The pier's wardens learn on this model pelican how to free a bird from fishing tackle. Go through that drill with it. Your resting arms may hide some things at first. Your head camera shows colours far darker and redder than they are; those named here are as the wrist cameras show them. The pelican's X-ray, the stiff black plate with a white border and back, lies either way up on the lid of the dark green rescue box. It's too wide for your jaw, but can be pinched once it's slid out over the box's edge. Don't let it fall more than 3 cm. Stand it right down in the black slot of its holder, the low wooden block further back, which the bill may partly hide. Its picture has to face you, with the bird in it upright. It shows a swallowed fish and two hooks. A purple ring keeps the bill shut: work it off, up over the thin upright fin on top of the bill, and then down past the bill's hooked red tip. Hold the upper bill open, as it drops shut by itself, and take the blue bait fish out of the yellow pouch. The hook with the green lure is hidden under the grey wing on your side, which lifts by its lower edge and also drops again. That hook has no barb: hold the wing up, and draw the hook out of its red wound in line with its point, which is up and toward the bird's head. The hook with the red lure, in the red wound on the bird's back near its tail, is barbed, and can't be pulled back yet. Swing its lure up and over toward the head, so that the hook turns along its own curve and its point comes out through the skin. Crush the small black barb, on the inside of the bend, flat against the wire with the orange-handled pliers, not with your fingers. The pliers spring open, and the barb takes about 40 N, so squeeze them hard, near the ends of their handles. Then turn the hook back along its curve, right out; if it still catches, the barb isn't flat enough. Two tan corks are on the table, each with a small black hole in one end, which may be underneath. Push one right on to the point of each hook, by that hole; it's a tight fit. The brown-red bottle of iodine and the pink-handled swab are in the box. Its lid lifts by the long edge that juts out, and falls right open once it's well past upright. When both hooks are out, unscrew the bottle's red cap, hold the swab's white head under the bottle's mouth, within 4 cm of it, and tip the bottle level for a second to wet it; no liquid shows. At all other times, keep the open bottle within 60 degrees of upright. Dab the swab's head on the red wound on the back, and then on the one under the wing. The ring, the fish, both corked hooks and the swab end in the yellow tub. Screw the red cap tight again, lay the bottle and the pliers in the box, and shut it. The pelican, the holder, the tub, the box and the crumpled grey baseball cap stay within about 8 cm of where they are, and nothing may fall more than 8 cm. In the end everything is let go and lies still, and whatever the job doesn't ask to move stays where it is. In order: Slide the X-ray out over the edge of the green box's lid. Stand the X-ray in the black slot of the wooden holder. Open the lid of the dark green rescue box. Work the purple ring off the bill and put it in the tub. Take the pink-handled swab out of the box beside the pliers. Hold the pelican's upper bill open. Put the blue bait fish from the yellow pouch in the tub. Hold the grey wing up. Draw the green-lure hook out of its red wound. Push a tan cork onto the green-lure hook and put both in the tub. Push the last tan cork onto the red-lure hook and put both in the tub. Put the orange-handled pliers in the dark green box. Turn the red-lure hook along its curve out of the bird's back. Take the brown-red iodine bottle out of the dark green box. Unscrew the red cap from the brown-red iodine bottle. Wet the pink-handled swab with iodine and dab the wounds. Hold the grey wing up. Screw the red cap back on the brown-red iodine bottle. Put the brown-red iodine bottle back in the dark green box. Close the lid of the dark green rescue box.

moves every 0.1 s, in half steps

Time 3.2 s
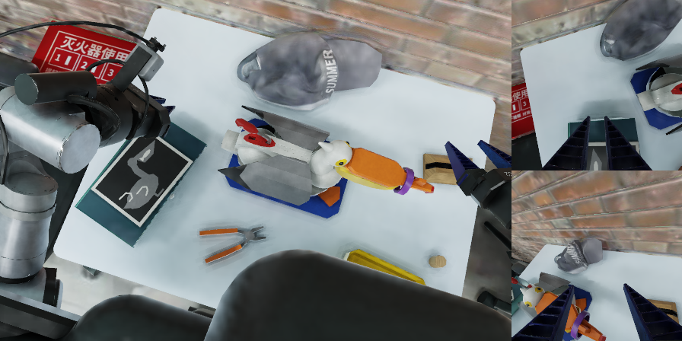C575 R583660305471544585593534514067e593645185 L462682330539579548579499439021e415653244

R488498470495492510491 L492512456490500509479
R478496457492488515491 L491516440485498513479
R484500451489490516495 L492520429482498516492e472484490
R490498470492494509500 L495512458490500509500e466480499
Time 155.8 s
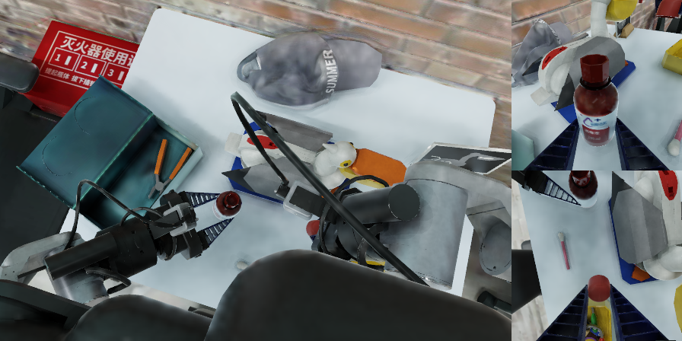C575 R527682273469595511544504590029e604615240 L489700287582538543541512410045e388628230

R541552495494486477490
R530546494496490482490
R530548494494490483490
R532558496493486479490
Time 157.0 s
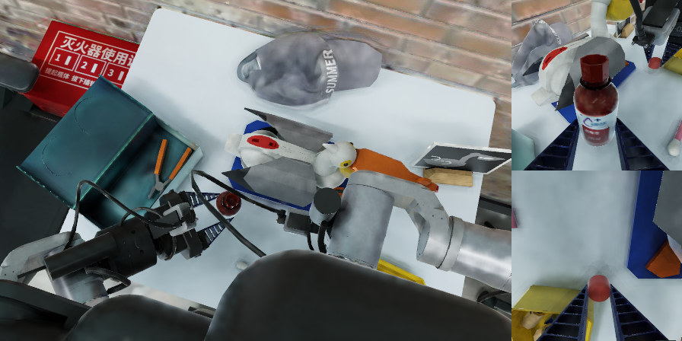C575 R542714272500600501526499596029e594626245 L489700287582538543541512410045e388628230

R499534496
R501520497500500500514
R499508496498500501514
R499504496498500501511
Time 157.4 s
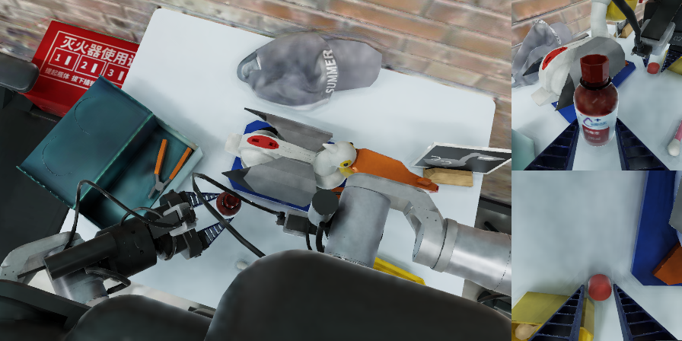C575 R542717272501600500526500596041e593627245 L489700287582538543541512410045e388628230

hold
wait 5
R500470500
R500440500
R498442507
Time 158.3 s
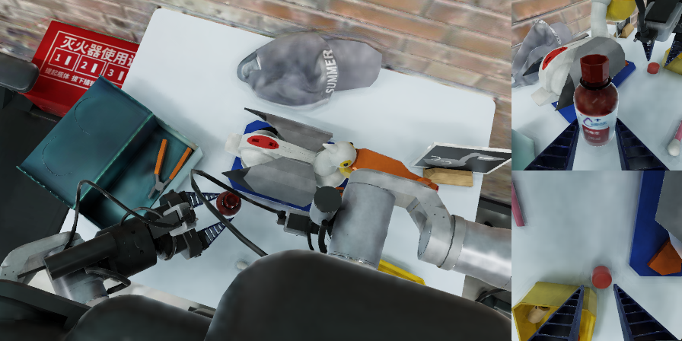C575 R542711271500600499526500596041e595625245 L489700287582538543541512410045e388628230

R487466494502500514500
R479478480503500528500
R473486475504502532495
R465490478504502532495
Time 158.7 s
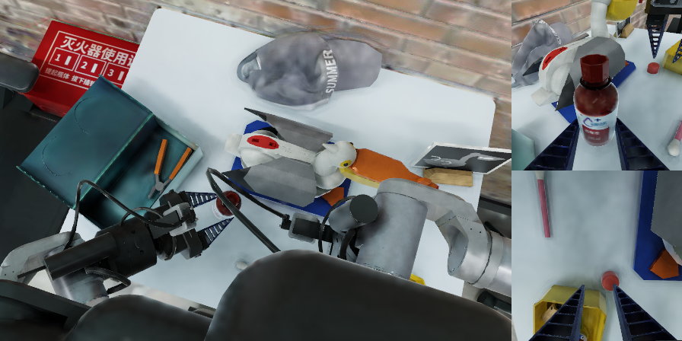C575 R537707268484599502527502596039e601623239 L489700287582538543541512410045e388628230

R463494476504500532494
R463498476506500532500e529514436
R460502473508502531500e524518433
R457502472509504533500
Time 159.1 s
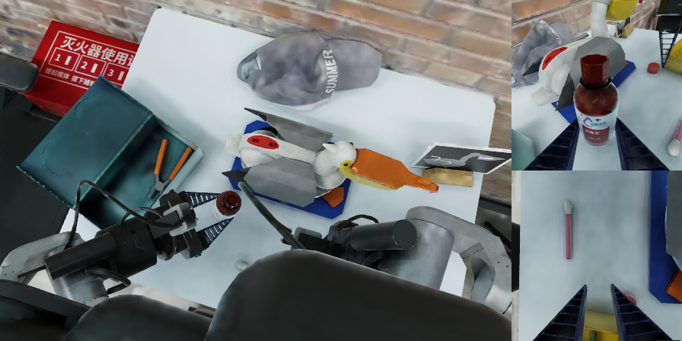C575 R527707263458590508526504596034e608625225 L489700287582538543541512410045e388628230

R456502468510502530495
R461502471510504524495
R469502475506502517500
R476502478504502513500
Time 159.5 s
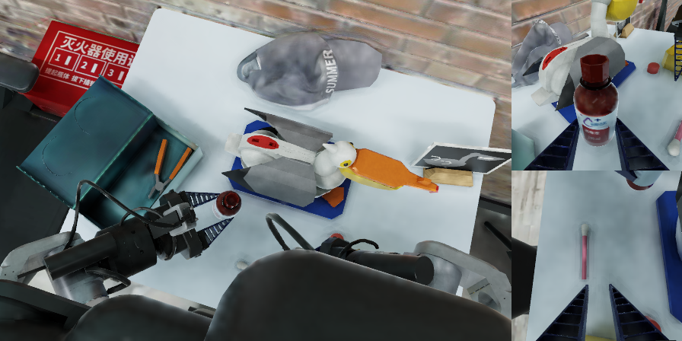C575 R520707259444582515528502596029e610628215 L489700287582538543541512410045e388628230

R479502482506502511500
R481502481502502508500
R485500486502502506500
R486498490502502508500
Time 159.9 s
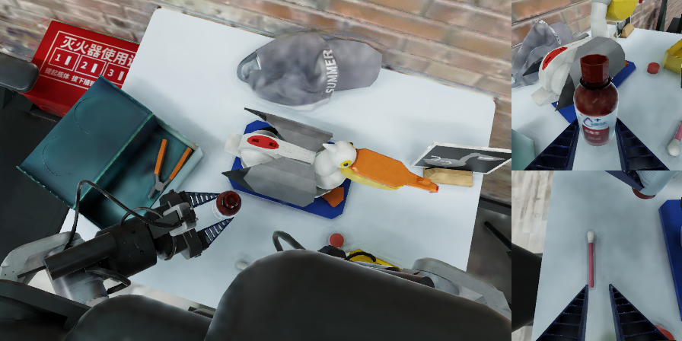C575 R516707256440578518529500596029e609629210 L489700287582538543541512410045e388628230

R486498488502502508500
R490502489
R488500489502500506500
R489498491
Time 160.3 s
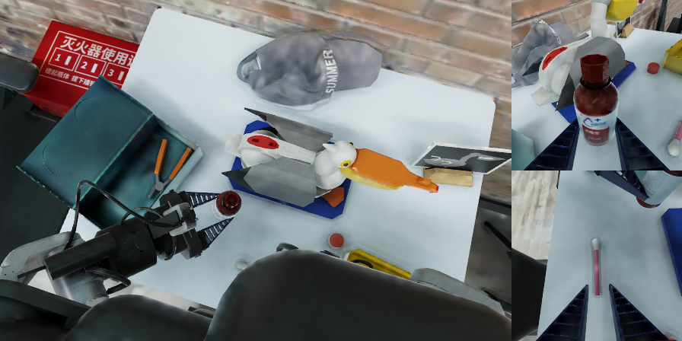C575 R513707255436575520530499596029e609630208 L489700287582538543541512410045e388628230

R498502494
hold
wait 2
R496516499
R488532502
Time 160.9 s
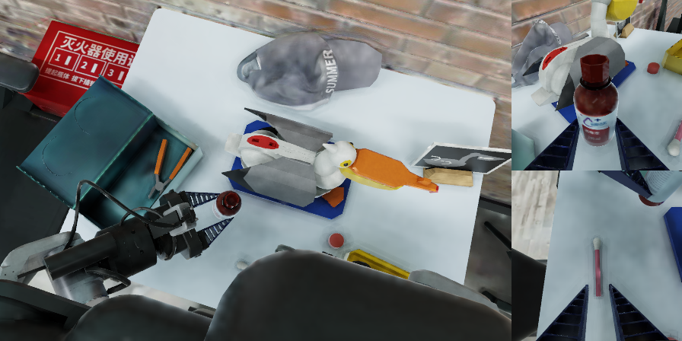C575 R513709255436575520530499595029e608632208 L489700287582538543541512410045e388628230

R484540503500500500495
R486540502500500500495
R492532501
R498524501
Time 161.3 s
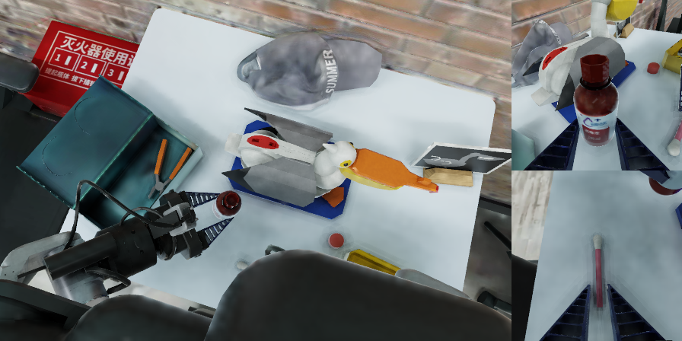C575 R510716255436575520530499596024e605636208 L489700287582538543541512410045e388628230

R500514500500500500475
R499504498500500500475
R499500498500500500490
R499500498500500500493
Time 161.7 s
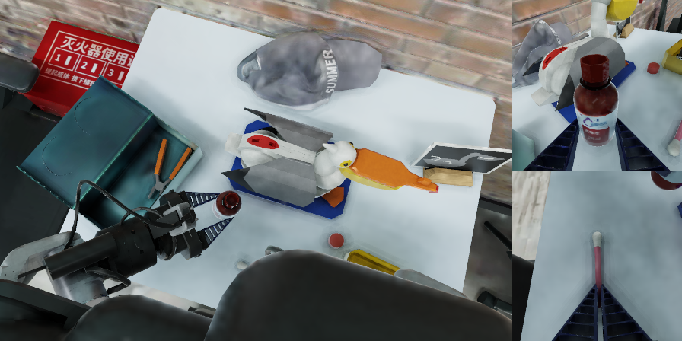C575 R510717255437575520530499595007e604636208 L489700287582538543541512410045e388628230

R499500498500500500493
R500500500500500500493
R500500500
hold
R500482500502514506493
R501464502506528511493
